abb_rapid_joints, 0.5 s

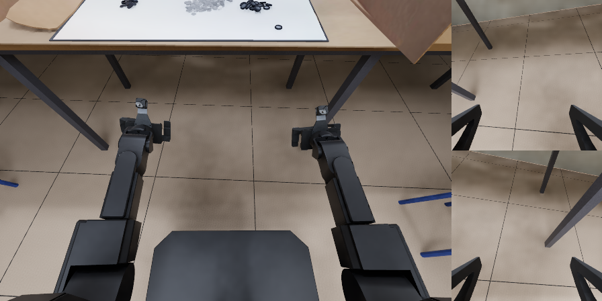R joints -5 10 1 -86 -1 0 34, 601 -272 -212, 84 -8 -54, 1 -99 15, 99. L joints 7 -9 0 86 -1 1 -35, 614 281 -194, 85 12 -52, 3 -98 -17, 99. Torso joints 180. Base. Camera 218 26 309, 50 -1 -87, -1 -100 0
T_ROB_R: MoveAbsJ [-4.7,9.6,0.8,-85.8,-0.7,0.5,33.8], vmax, fine, tool0;
T_ROB_R: g_MoveTo 99.2;
T_ROB_L: MoveAbsJ [6.7,-9.2,-0.1,86.3,-0.9,0.7,-35.1], vmax, fine, tool0;
T_ROB_L: g_MoveTo 99.0;
Set_torso [180.0];
Set_base [0.0,0.0,0.0];

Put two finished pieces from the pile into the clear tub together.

T_ROB_R: MoveAbsJ [-4.7,9.6,0.8,-85.8,-0.7,0.5,34.2], vmax, fine, tool0;
T_ROB_L: MoveAbsJ [6.7,-9.2,-0.1,86.3,-0.9,0.7,-35.3], vmax, fine, tool0;
T_ROB_L: g_MoveTo 99.7;
Set_torso [174.8];
